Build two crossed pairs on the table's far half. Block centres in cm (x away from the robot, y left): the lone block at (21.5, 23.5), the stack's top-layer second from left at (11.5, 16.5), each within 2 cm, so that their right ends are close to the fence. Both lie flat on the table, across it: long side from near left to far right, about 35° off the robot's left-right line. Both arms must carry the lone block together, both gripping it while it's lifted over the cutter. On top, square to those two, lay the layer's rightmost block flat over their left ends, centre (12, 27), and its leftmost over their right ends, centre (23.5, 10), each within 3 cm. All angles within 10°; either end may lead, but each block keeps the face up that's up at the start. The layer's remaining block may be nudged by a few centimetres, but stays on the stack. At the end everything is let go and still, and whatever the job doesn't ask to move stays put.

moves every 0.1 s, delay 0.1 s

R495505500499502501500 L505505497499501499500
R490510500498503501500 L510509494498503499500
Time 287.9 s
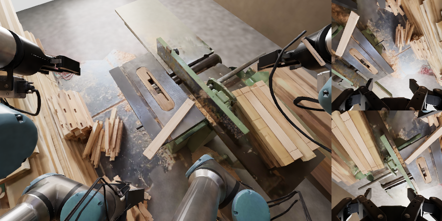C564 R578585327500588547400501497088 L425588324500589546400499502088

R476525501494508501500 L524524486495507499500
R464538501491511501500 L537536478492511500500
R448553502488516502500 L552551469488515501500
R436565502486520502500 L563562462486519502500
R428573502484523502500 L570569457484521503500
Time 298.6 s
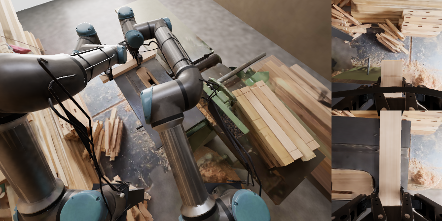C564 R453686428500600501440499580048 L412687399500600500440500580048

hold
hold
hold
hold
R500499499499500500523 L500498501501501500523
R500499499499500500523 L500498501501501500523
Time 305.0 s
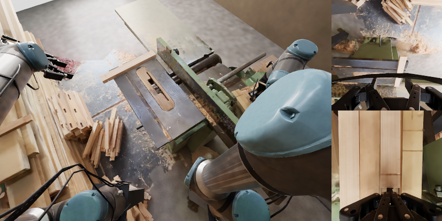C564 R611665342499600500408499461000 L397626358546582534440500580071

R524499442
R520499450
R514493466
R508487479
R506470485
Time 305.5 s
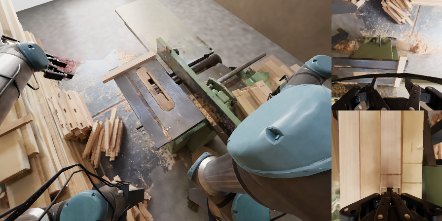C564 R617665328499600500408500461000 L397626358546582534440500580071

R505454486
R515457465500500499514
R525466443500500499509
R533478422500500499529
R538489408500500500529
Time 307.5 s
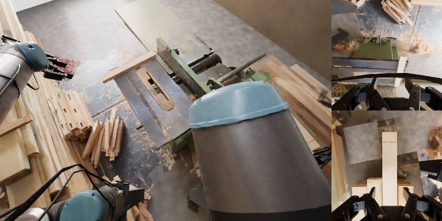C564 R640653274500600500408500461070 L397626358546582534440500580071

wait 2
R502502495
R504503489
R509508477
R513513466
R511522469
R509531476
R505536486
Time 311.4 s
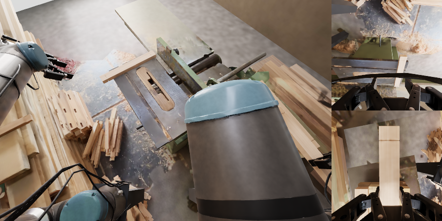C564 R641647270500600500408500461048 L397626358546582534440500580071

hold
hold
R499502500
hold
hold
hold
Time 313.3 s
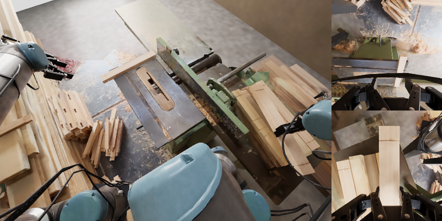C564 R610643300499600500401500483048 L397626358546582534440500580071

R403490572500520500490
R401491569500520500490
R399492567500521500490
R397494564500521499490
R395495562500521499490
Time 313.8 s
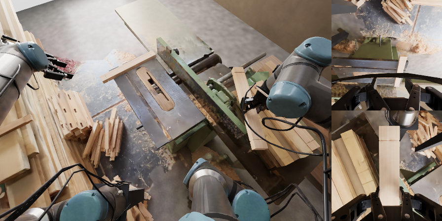C564 R580641321499600500400499504048 L397626358546582534440500580071

R393497559500521499490
R391498557500521500490
R390499555500521500490
R389499554500521500490
R389499553501522500490
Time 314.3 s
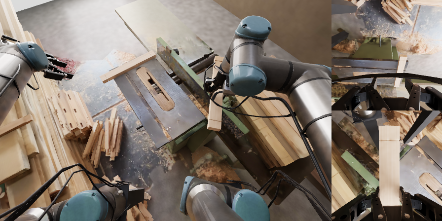C564 R548640338500600499403500526048 L397626358546582534440500580071

R388500552501522500490
R388500552501522500490
R388500552500522500490
R388500552500521500490
R388501552500521500490
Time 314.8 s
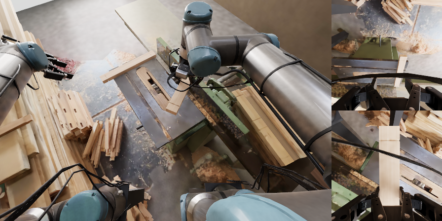C564 R515640353500600500412500547048 L397626358546582534440500580071

R388501551500521500490
R388501551500522500490
R388501551500522500490
R389501551500522500490
R390504551500521500490
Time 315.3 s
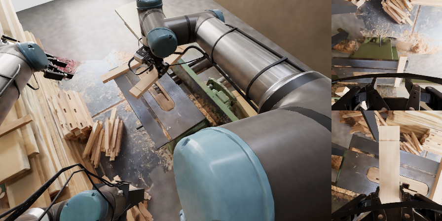C564 R482640369500600500424500565048 L397626358546582534440500580071

R391507551500521500490
R404526547500519500490
R416544544500517500490
R442564534500513500490
R465579526501509500490
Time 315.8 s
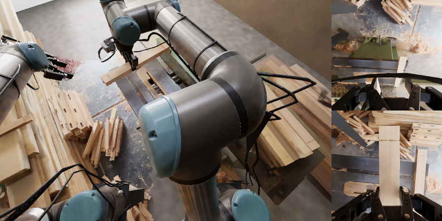C564 R455646382500600499438501578048 L397626358546582534440500580071

R484587519501505500490
R497592515
R504586510
R507578508
R507560505
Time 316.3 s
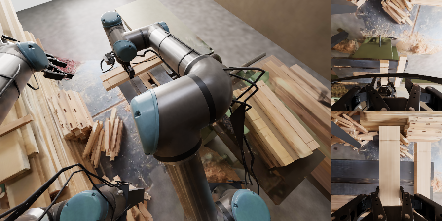C564 R449671388500600500442500582048 L397626358546582534440500580071

R505545503
R503529502
R502517501
R501509501
R501504501
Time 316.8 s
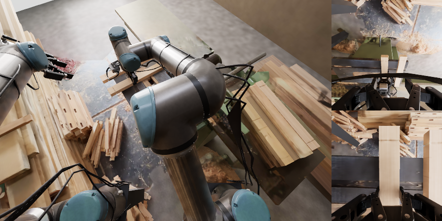C564 R450684388500600500442500582048 L397626358546582534440500580071

R501502501
hold
hold
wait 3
R500500500500500500523
R500500500500500500523
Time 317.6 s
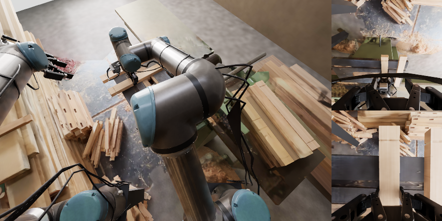C564 R451684389500600500442500582048 L397626358546582534440500580071

R499499500500500500523
R499499500500500500523
R499492500500500500518
R500485500
R503464498
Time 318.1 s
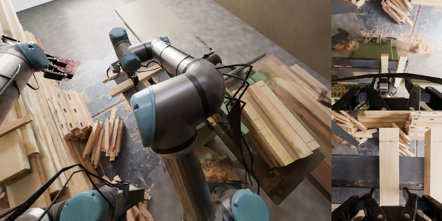C564 R451684389500600500442500582070 L397626358546582534440500580071

R506444497500499500500
R525429488500494500500
R542421480500489500500
R559419471500485500500
R571421464500482500500
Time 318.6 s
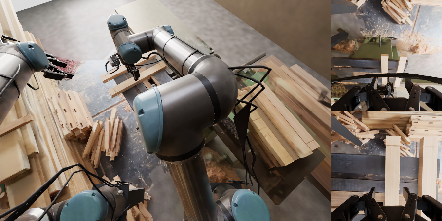C564 R457666386500600500438500578070 L397626358546582534440500580071

R580426460500480500500
R586431457500479500500
R591442454500477500500
R596451451500476500500
R600465449500475500500
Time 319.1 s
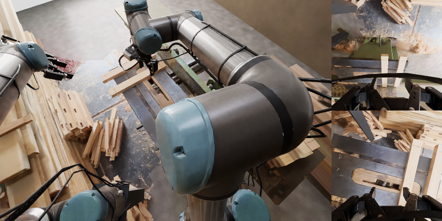C564 R482645374500600500422500563070 L397626358546582534440500580071

R602476447500474500500
R604486446500474500500
R605494446500473500500
R605498446500473500500
R606501446500473500500
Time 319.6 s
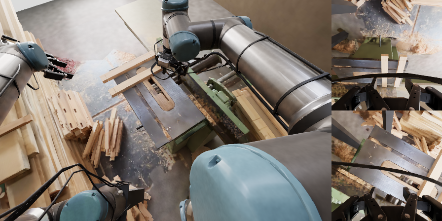C564 R511639361500600500409500542070 L397626358546582534440500580071

R606503446500472500500
R606503446500472500500
R605504446500472500500
R605504446500473501500
R605504446500473501500
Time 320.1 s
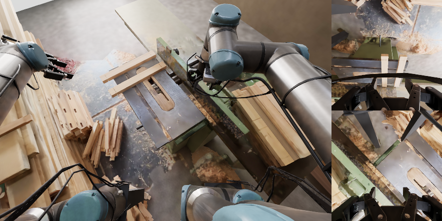C564 R546640344500600500401500512070 L397626358546582534440500580071

R605504446500473500500
R605504445500473500500
R604503445500472500500
R605505445500473500500
R604506445500473500500
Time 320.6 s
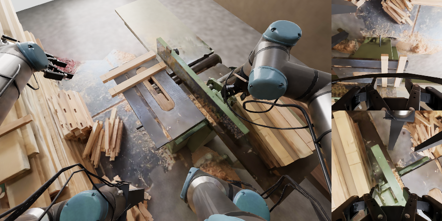C564 R579641328500600500401500483070 L397626358546582534440500580071

R595516450500477500500
R586526455500480500500
R565530466500486500500
R547531475500491500500
R529523484500495500500
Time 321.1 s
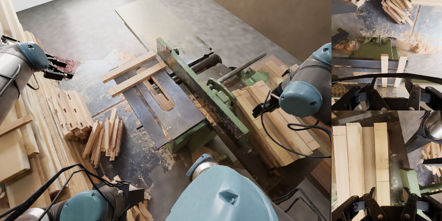C564 R605647316500600500407500463070 L397626358546582534440500580071

R516515491
R508509495
R504504497
R501502499
hold
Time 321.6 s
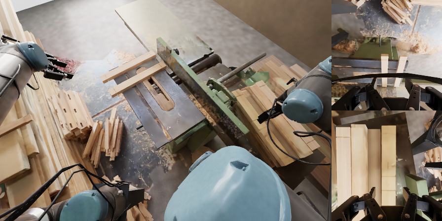C564 R609651313500600500408500461070 L397626358546582534440500580071

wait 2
R500508500
R500515500
R499529500
R499541500
R499543500
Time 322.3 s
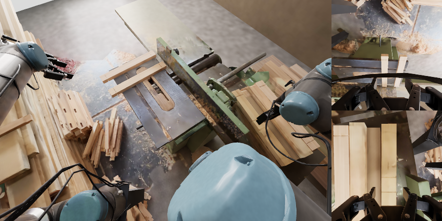C564 R609656313500600500408500461070 L397626358546582534440500580071

R499541500
R499529500
R500519500
R500511500500500500460
R500506501500500500460
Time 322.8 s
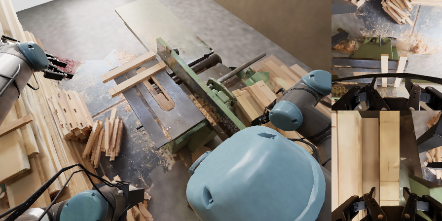C564 R609665313500600500408500461070 L397626358546582534440500580071

R500502501500500500460
hold
R500500500500500500460
R500499500500500500460
R500494500500500500460
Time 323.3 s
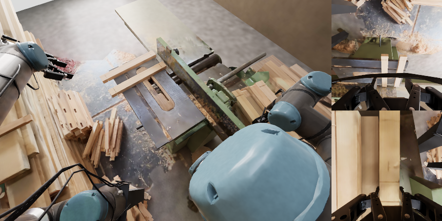C564 R609666313500600500408500461048 L397626358546582534440500580071

R500488500500500500460
R500472500
R500456501
R500444501
R500436501
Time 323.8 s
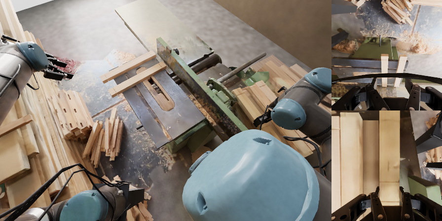C564 R608661313500600500408500461048 L397626358546582534440500580071

R500443500
R500452500
R500467500
R500480500
R501488500
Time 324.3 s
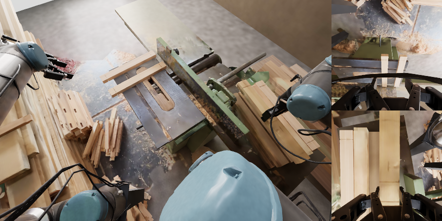C564 R608646313500600500408500461048 L397626358546582534440500580071

R501494500
R501496500
R501497500
R501498500
hold
